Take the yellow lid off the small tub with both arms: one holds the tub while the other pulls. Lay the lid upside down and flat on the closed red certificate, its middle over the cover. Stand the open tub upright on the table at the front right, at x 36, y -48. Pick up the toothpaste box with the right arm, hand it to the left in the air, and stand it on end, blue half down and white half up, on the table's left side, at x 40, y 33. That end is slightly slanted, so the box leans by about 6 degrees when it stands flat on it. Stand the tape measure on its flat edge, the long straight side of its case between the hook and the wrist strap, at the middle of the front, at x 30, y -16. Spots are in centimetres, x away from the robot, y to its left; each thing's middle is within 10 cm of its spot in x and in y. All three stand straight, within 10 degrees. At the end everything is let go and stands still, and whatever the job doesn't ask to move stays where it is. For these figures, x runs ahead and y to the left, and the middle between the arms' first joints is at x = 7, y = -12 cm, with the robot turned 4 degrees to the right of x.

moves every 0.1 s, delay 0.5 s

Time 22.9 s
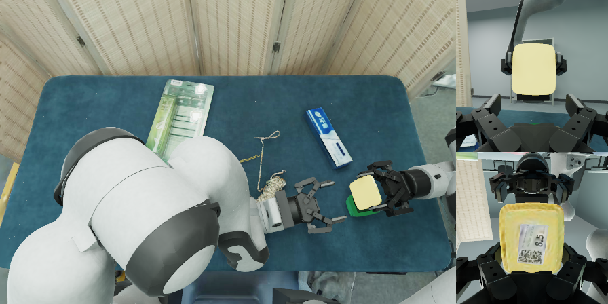C568 R581667288404481481519501402071e596586258 L573682287596480518518500402085e471582264

L510500501
L516500502
L522501502
L526502503501500502500
L527501504e503506504
L527500505e502505504
L523495505
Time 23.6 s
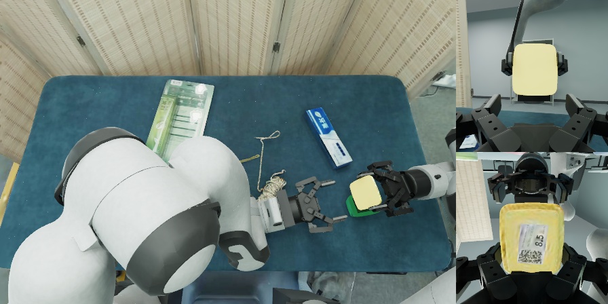C568 R581666288404481481519501402071e596586257 L573681287596479518518500402085e471582265

L518491506500497502500
L512488506500497502500
L508486505499497502500
L504486504499497502500e488490499
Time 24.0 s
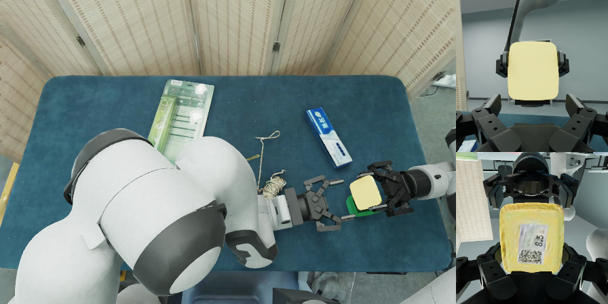C568 R581666288404481481519501402071e596586257 L580681287597479516516502401085e473584265

L502486504499497502500e487490500
L500489504499497502500
L498492503500497502500
L498495502500497502460
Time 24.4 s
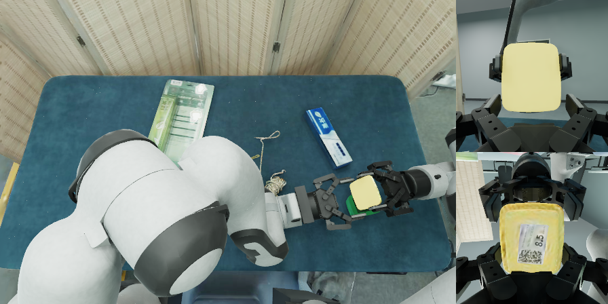C568 R581667288404481481519501402071e596586257 L585679288597479515516502401085e473584265

L498496500500498503460
L499496500500498503460
L499496501501498502460
L498495501501498502460
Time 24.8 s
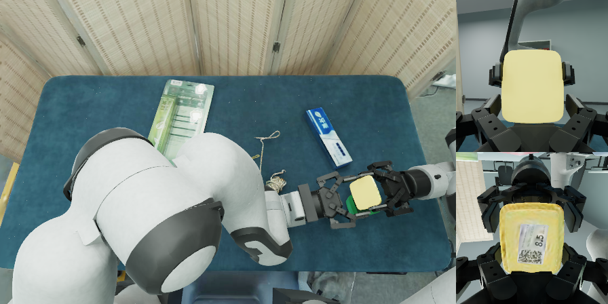C568 R581667288404481481519501402071e596586257 L586676289596479516516501401085e472583265

L498495501501498501460
L498496501
L498496501
L499496501
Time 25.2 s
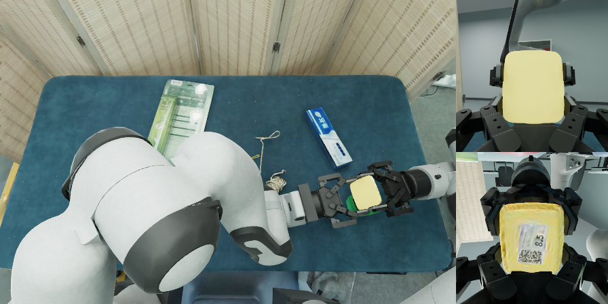C568 R581667288404481481519500402071e596586257 L586676289597479516516501401071e471583265

L499497501
R500502500499501500514 L500497501
R500502500499501500513 L500497501
R501502500499501500513 L500497501
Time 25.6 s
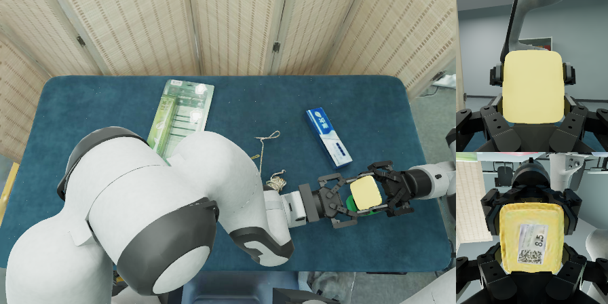C568 R581666288404481481519501402071e595586257 L586676289597481517517501401071e470582265

R502503501500501499507 L500497499
R503502502
R503501502 L499504497
R502500502 L499506497
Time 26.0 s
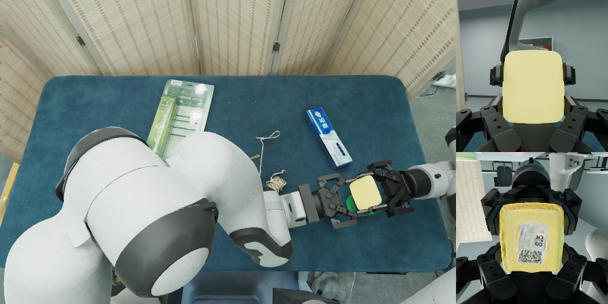C568 R580666288404481480520501402075e595586257 L586676289597481518518501402071e470582265

R502500502 L499506497
R501500502 L499505498
R501499502 L500504499
R501499502 L500504500
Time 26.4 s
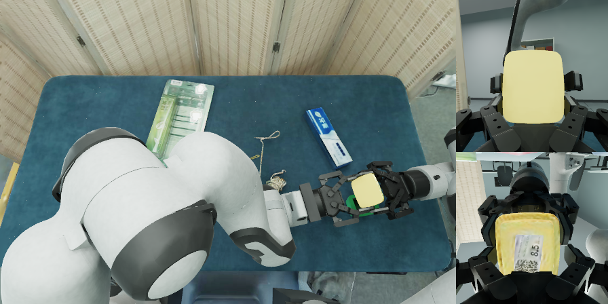C568 R580667287404481481519500402084e595586257 L586674290596480518519503402071e470581264

R507501504500499500500 L493505499499502501490
R513503506500498499500 L485506499
R518510514502491492500 L461510499499507507490
R522516521504484486500 L441513498499512512490
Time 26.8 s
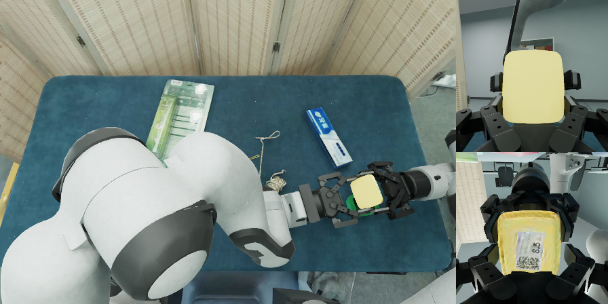C568 R580667287403481482519500402084e595586257 L586674289596481518519503402071e470581264

R517523530508473477500 L418515500499519520490
R509528538512465470500 L404514502500524526490
R500530544517459466500 L397511503502526530490
R495531548520456464500 L395509504504527532490
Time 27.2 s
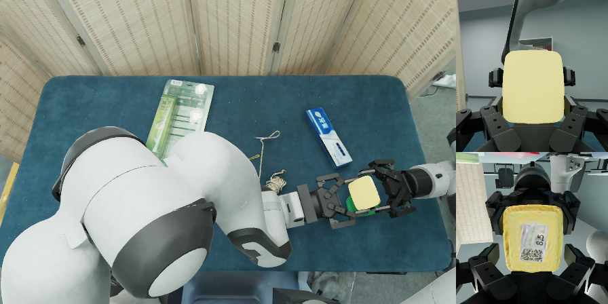C568 R582667289403483481519501402084e595586258 L584676288597481516517502401071e468581264

R495530548525455466500 L397510502507527532490
R498528546528455469500 L400511501510528532490
R501526544532456474500 L402513502513528531490
R504524543535456477500 L403515503515528530490
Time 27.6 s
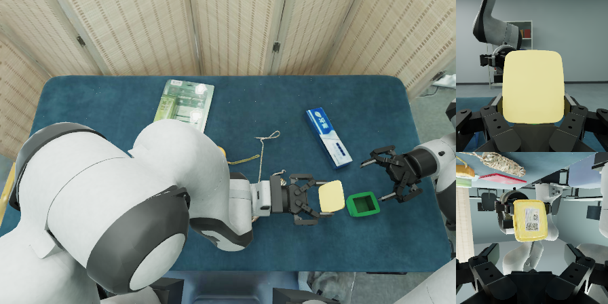C568 R587673297408507461539502408084e592588261 L562684288600498495495501400071e460575264

R504522542537456482500 L404516506518527528490
R502521539538456485500 L405516508520527527490
R500520535539456490500 L405516510522527525490
R498520532540456493500 L405515511524528523490
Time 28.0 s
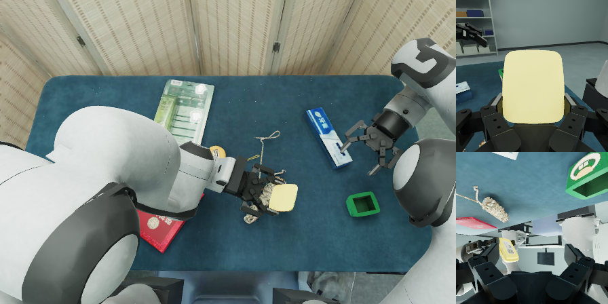C568 R584683312441548435574500433084e579587267 L530689288590528465464500407071e449567257

R497520530540456498500 L405515511526528520490
R496519528539456501500 L405515511528529518490
R496521520533461502500 L409513510529528514490
R496524513527467503500 L413512509529528511490
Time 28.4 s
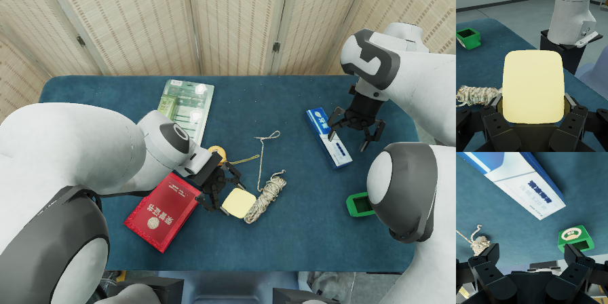C568 R584691330481581445595500469084e568581265 L499696287564556447437499422071e443563252

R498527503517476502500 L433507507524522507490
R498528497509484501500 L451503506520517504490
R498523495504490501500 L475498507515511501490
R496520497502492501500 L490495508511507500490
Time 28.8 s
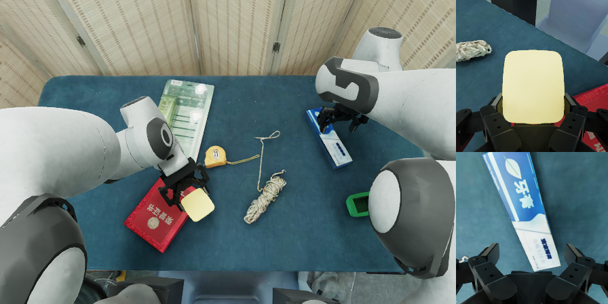C568 R583699345500598480600502508084e564574258 L469702289532579447417496444071e439560247

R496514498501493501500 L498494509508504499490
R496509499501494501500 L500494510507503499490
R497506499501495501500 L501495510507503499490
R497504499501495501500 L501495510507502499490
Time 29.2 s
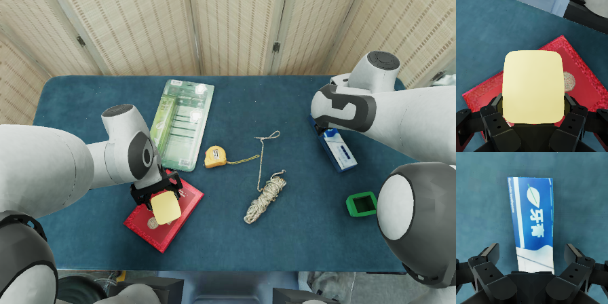C568 R583706348501600499596500527084e565572257 L448707290514589458407496462071e435558242

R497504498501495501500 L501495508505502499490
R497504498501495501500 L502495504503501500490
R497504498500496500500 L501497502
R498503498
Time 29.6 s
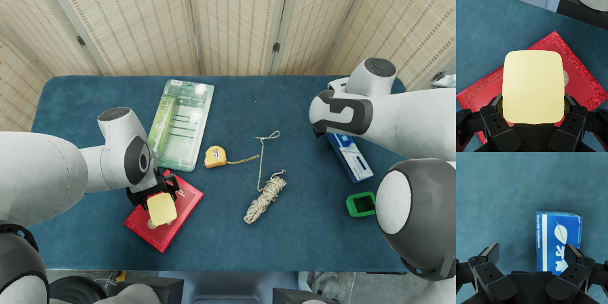C568 R583709348501600499596500529084e566574258 L446707289512591460406497465071e434557240

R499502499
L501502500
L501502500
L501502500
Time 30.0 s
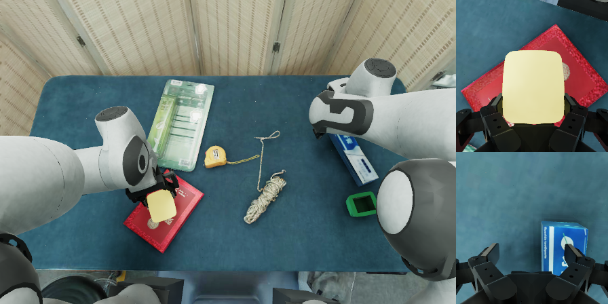C568 R582710348500600500595500531084e566574258 L446705292512593464406500467071e434556238

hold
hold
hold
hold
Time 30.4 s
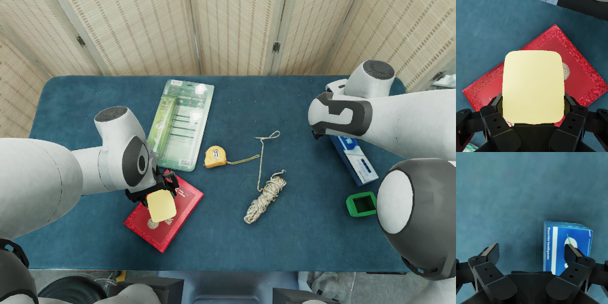C568 R582710348500600500594500533084e566574258 L446705292512593465406500467071e434556237

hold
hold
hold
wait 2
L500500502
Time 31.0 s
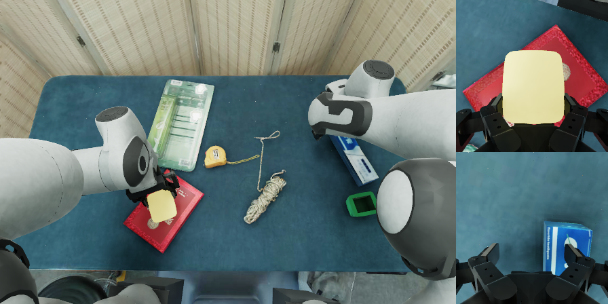C568 R582710348500600500594500533084e566574258 L447705291512593465406500467071e434556237

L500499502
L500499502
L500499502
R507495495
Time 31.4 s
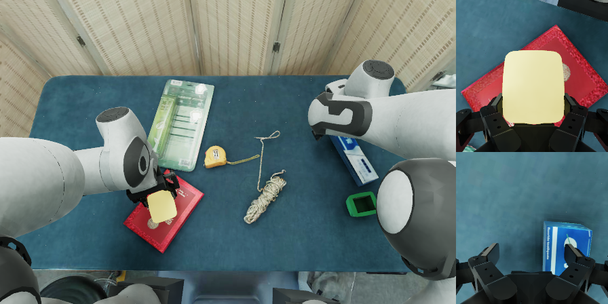C568 R582710348500600500594500534084e566574258 L446706291512593464406499467071e434556237

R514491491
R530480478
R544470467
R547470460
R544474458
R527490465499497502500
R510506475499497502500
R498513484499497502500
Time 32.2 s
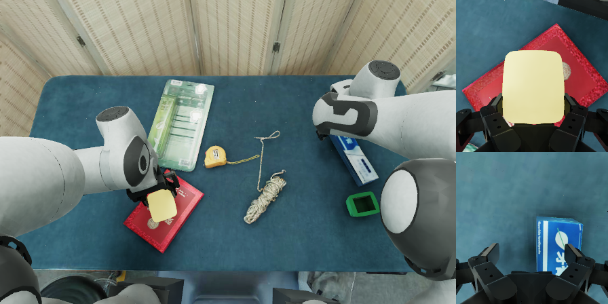C568 R587709346501600500595499532084e568573257 L446705292512593465406499467071e434556237

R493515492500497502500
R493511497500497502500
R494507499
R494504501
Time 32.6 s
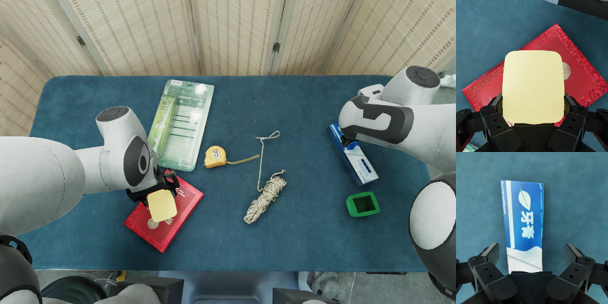C568 R602704338502600501595498531084e571569251 L446706292512593465406499467071e434556238

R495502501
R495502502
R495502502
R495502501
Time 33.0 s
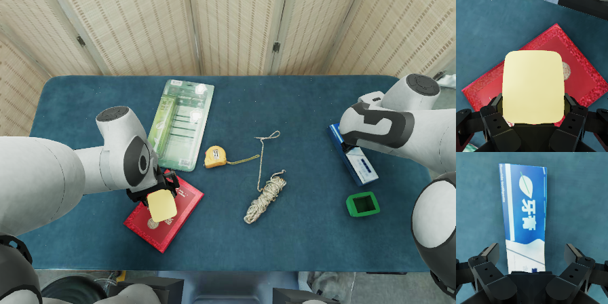C568 R602707334501600499595499531084e572569251 L446706292512593465406499467071e434556238

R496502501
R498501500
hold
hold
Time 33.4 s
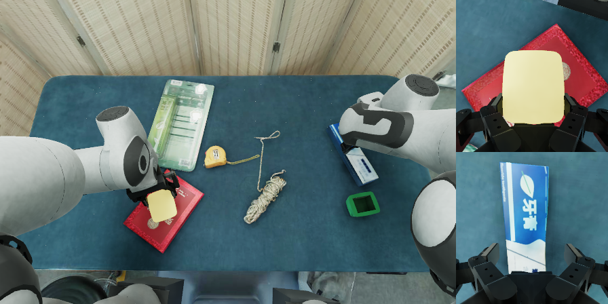C568 R601707334501600499595499532084e572569251 L446705292512593464406499467071e434556238

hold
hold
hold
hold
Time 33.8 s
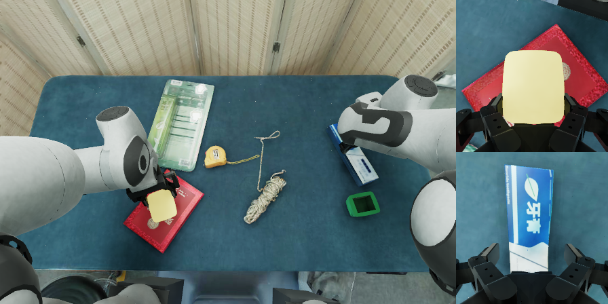C568 R600708335500600500594500534084e572569251 L446705292512593464406499467071e434556238

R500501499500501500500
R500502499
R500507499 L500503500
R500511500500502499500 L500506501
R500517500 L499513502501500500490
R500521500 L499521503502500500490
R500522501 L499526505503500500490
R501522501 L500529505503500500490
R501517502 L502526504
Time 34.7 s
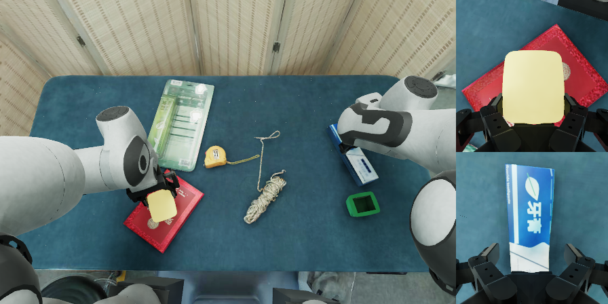C568 R600709334500600500594500533084e572570252 L446705292512593464406499467071e434557238

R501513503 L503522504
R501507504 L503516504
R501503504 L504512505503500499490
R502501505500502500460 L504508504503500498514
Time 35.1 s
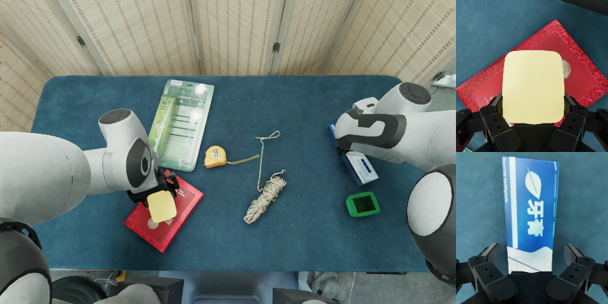C568 R600714334500600500594500533084e573572254 L445709292511593465406498467071e435558241

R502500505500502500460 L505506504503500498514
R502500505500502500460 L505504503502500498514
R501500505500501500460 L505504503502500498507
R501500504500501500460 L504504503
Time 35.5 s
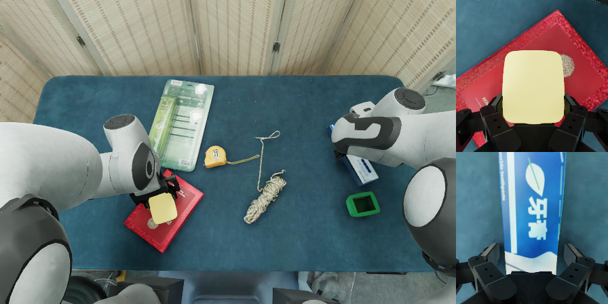C568 R600718333500600500594500533084e573574256 L445715292510593465406497467071e437559246

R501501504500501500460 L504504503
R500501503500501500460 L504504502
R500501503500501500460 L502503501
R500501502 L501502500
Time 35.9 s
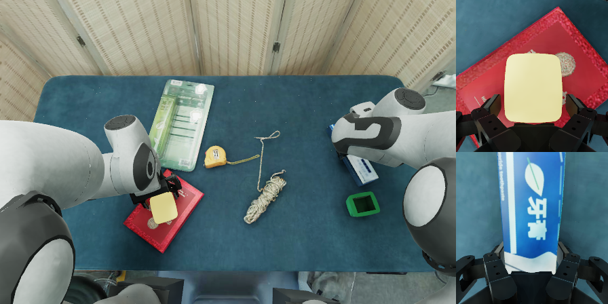C568 R600718334500600500594500533058e573574256 L445715292510593465406497467085e437560247

hold
hold
hold
R500493500 L499495500
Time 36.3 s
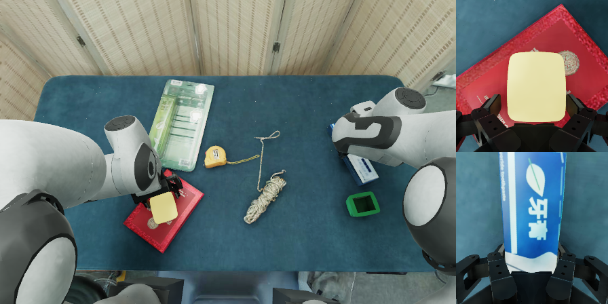C568 R600718334500600501595500533054e574574256 L446716293511593466406499467085e437560248

R499485499 L499491500
R499466498 L499478503
R499448495 L500466505
R499443492 L500454509
R499443489 L500446512
R498458487 L498451511
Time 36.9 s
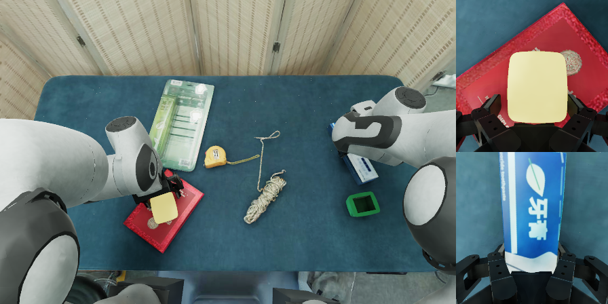C568 R600718335500600501595500532054e574574256 L446716293511594466406499467085e437560248

R497474486 L496459508
R497486485 L495473502
R497493484 L493484498498499503500
R497494484 L493491495498499503500
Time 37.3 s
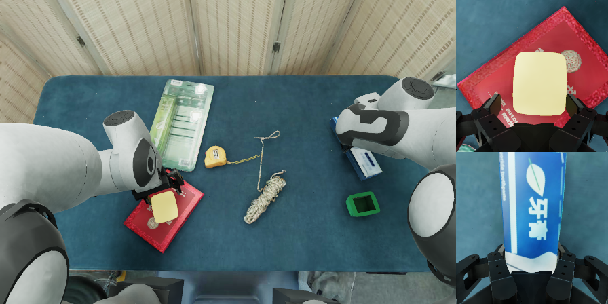C568 R600709337500600502595500532054e573571253 L448711295512594467405501468085e436559244

R497493486 L493493494498499503500
R498492488 L493493495498499503500
R498491491 L493493495498499503500
R499493495 L494493496
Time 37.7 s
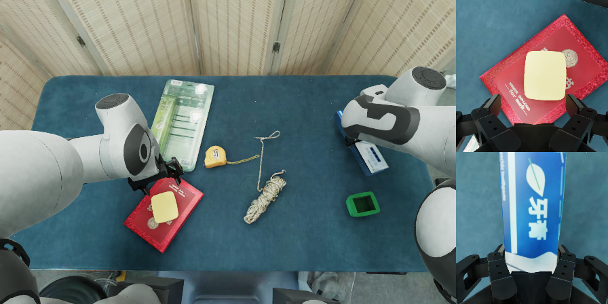C568 R601702337500600502595499532054e571568249 L449701299513594468405502468085e434556237

R500496497 L497494498
L499496499
R501502501 L500498499
R501503502
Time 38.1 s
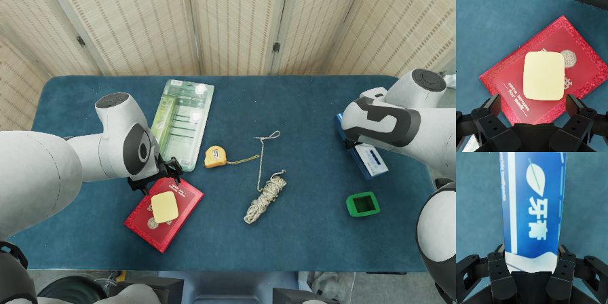C568 R600702335499600501595500532054e571567247 L448700299512594468405501467085e434556236

R501503502 L501502499
R501503503 L501502499
R501503503 L501502499
R501503503 L501502499
